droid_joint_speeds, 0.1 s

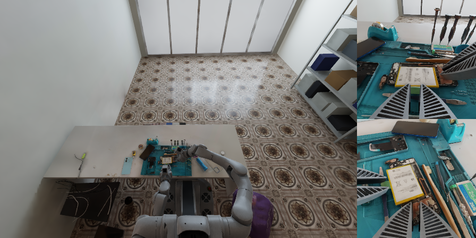R joints -20 -28 -78 -91 51 -53 21, 545 119 29, 18 55 -82, 95 -30 0, 12. L joints 113 3 10 -144 -12 58 24, 486 189 30, 82 7 -57, 8 -100 0, 18. Camera -52 34 1289, 66 3 -75, 1 -100 -3

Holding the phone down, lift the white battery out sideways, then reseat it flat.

[-0.01, -0.01, 0.00, -0.02, 0.01, -0.01, -0.01, 0.89, -0.05, 0.00, -0.02, 0.03, -0.01, 0.02, -0.01, 0.91]
